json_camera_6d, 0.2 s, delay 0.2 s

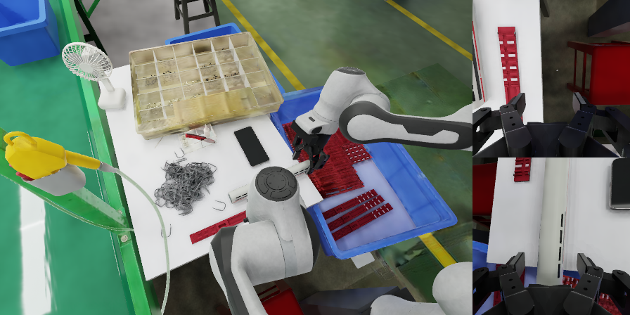R 226 22 828, -20 74 64, -44 -65 62, 66. L 66 202 681, 0 49 87, 40 80 -45, 62. Camera 774, 0 -50 -87
{"right": {"position": [0.226, 0.022, 0.828], "rotation": [-0.875, 0.153, -0.460, -0.439, -0.651, 0.620], "gripper": 0.066}, "left": {"position": [0.066, 0.202, 0.681], "rotation": [0.918, -0.347, 0.193, 0.397, 0.798, -0.453], "gripper": 0.062}}

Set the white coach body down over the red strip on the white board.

{"right": {"position": [0.268, -0.027, 0.786], "rotation": [-0.879, 0.159, -0.449, -0.433, -0.658, 0.616], "gripper": 0.066}, "left": {"position": [0.072, 0.192, 0.686], "rotation": [0.917, -0.349, 0.193, 0.398, 0.798, -0.452], "gripper": 0.062}}
